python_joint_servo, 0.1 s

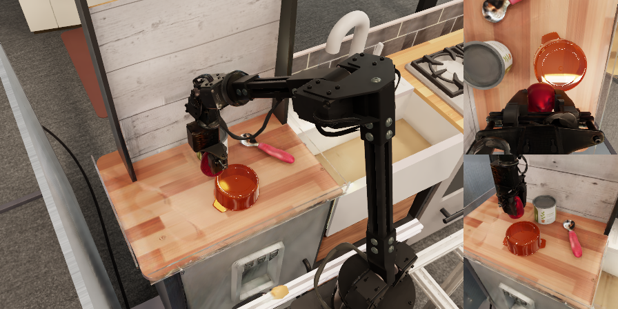R joints 16 20 15 0 56 -78, 319 98 81, -2 0 -100, -100 -8 2, 31. Camera -154 277 682, 59 -27 -76, -41 -91 0
arm.servo_j([0.281, 0.347, 0.268, -0.007, 0.983, -1.358])
arm.gripper.move(0.031)

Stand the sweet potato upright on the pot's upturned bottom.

arm.servo_j([0.211, 0.243, 0.439, -0.002, 0.893, -1.403])
arm.gripper.move(0.000)
